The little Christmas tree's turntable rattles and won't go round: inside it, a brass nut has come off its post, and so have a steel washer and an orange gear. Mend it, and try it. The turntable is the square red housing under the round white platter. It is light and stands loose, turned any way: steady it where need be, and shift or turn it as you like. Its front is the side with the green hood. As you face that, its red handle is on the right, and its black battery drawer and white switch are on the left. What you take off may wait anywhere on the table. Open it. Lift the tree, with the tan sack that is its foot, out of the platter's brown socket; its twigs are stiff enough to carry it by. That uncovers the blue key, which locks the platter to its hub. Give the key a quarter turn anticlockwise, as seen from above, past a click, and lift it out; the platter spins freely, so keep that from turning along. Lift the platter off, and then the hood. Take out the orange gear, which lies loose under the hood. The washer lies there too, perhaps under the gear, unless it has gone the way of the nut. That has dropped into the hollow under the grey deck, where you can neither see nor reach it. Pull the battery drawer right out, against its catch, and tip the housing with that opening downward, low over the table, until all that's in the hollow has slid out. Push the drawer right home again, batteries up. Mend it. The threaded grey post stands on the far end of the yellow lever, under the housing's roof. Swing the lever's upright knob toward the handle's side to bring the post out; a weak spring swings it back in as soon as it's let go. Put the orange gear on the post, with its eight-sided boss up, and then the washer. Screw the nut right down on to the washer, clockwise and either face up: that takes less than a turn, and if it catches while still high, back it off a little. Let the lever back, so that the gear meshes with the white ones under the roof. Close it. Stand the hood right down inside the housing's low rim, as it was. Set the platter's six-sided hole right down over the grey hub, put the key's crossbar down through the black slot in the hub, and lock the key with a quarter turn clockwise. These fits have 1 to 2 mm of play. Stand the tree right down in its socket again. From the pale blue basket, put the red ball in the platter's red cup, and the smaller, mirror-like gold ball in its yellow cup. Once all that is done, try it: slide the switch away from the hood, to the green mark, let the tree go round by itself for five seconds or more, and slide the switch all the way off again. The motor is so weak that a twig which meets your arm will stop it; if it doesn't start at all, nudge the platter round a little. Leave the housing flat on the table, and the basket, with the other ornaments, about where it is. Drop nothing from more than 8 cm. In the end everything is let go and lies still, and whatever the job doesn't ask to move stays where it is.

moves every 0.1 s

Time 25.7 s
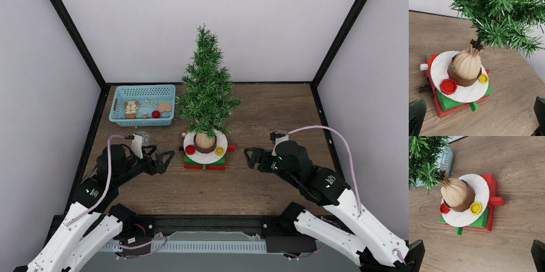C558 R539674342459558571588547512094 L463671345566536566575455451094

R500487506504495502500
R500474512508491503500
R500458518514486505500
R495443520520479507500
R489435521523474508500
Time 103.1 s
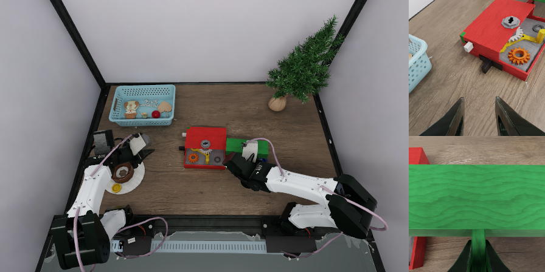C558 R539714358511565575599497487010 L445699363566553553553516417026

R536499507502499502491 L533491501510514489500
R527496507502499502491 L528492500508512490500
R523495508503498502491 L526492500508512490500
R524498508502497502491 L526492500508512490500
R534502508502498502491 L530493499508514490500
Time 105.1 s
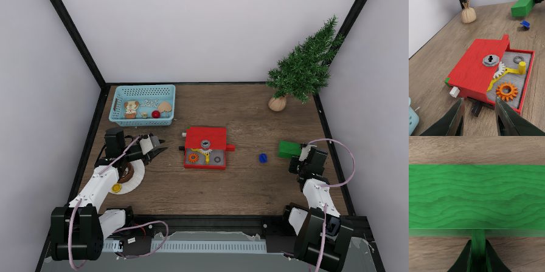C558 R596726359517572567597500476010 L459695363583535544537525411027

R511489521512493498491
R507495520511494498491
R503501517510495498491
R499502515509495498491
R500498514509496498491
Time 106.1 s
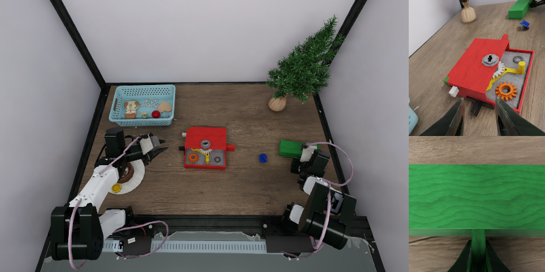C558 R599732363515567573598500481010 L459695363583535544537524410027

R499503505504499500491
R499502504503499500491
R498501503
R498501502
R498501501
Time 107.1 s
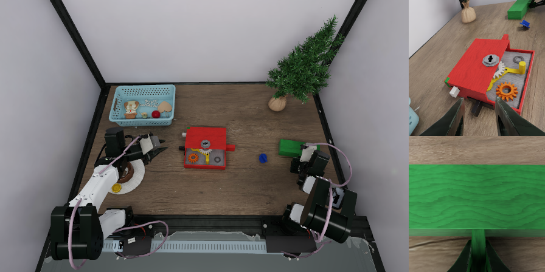C558 R599732364514565575598500481010 L459695363583535544537525410027

hold
R500500500500500500519
R500500500500500500519
R500500500500500500518
hold
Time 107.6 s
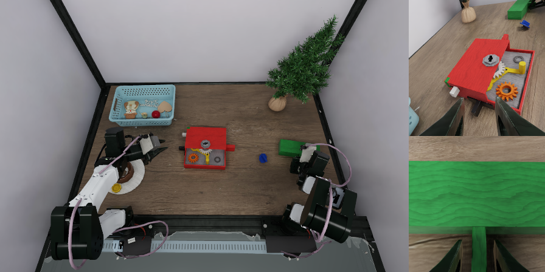C558 R599733364514565574598500481028 L459695363583535544537525410027

R501498501
R501498501
R501498501
R500498501
R500498501
R500498501
R501498501
R501498501
R501498501
R500498502
R500498501
R500499501
R501499501
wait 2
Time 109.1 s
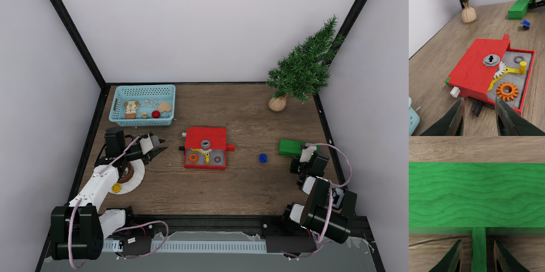C558 R599733364514565575598500481028 L459695363583535544537525411027

R499493492 L504502500494494502513
R498486484 L507505501489489505513
R496481479 L510507501484484507508
R493485476 L509506502481481507500
R489495477494499504500 L505506504479478508500
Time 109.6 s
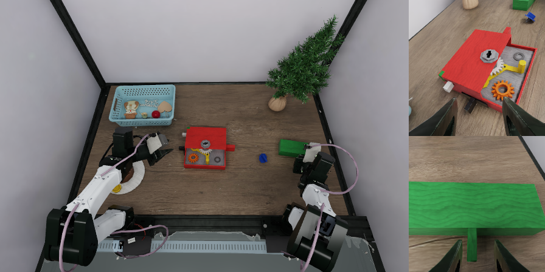C558 R599723361518559579598497480028 L463697363576546547544518412039

R488499480492498506500 L503509505477476508500
R489488485493498505500 L502511504477475509500
R490474491495498504500 L501513503476475509500
R486468495497494504500 L500516503476475510500
R482470497497490504500 L500515502476474510500
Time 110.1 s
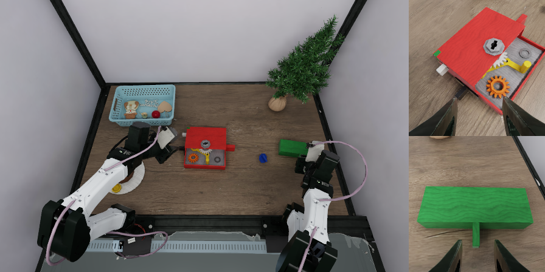C558 R597712357517560578598497481028 L468699365559565548561504421039

R476483499496483505500 L500514501477475510500
R471493501495477505500 L500513500478475510500
R468499505497473504500 L499513500478475510500
R467501507498470504500 L499513499478475510500
R468500509500470504500 L500512498478475511500
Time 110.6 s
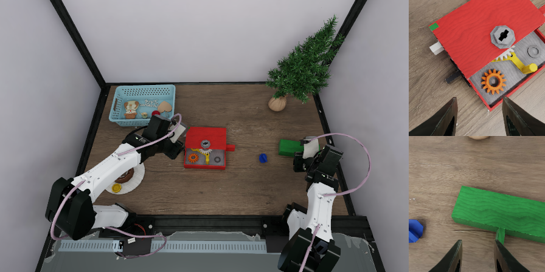C558 R589710359495564577600500507028 L473703366540582541578494437039

R469498511502469503500 L500512497478475511500
R469496511504469503500 L500511495478476511500
R469495511504468503500 L499511494478476511500
R468495511505468503500 L498511492478476512500
R468494511505468503500 L499511492478477512500
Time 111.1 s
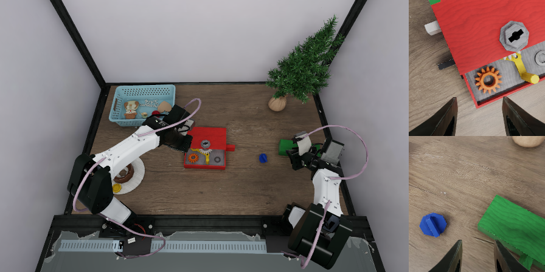C558 R581712363469564570592502539028 L477706369522594527591490459039

R467495509505468504500 L499511490478477513500
R466495508504467504500 L498510489478477513500
R466494508504467505500 L499513487478478513500
R466495506504467505500 L501516487478478513500
R465496504503468506500 L502523486482483511500
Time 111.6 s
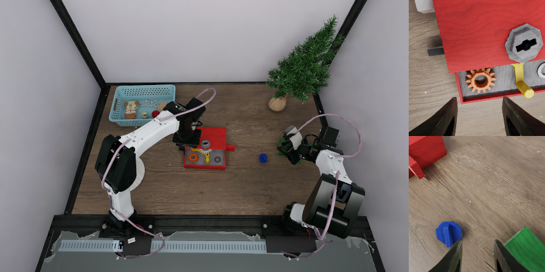C558 R572712369446563556572501569028 L482711370507599509598494483039

R465496502503469507500 L503527485486487509500
R465496502502469507500 L499519484491492506500
R466496500502469507500 L497508486494494504500
R467496500501469507500 L496501489496496503500
R467495498500470508500 L495500490496497503500
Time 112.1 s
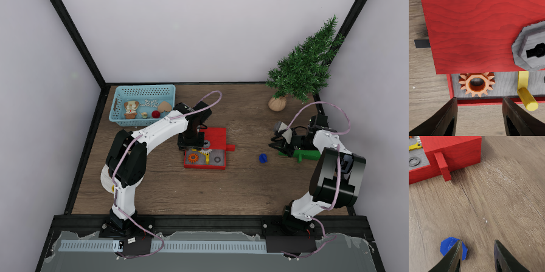C558 R563713374429562534543499590028 L483717369503600502600498491039

R474495494499478508500 L495501490496498503500
R476494492499480508500 L495500490496498503500
R478494491498482508500 L496500491497499502500
R477493495497482508500 L496500493497499502500
R480494494496487509500 L497500496
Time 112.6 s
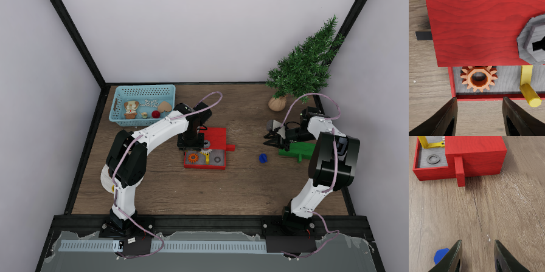C558 R558714376423561518519496598028 L483717367501600500600499492039

R482494491495489509500 L498500498
R484493490495490508500
R483492493496490508500
R482493494496489508500
R482494493495489508500
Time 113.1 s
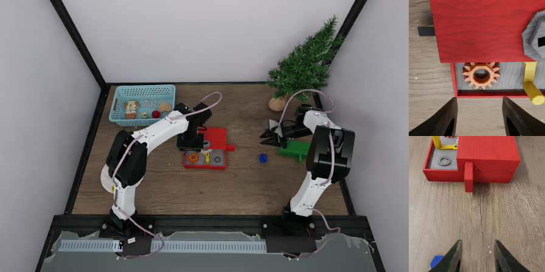C558 R554714377421560508506495600028 L482717366500600499600500493039

R486494493494492508500
R489493491494496507500
R491492489493499507500
R492492490493500507500
R492492491494500507500
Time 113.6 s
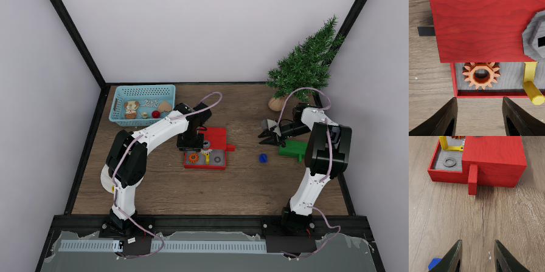C558 R553714377420559503501496600028 L482717366500600499600500493039

R492492492494500506500
R493493493495500506500
R495495495496500504500
R497497497497500503500
hold
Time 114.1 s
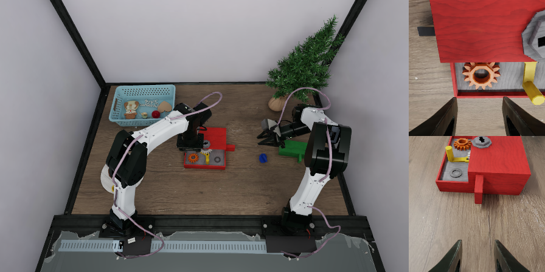C558 R551712375417555500501500600028 L482717366500600499600500493039

hold
hold
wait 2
L501506500
L502511500
L502513500
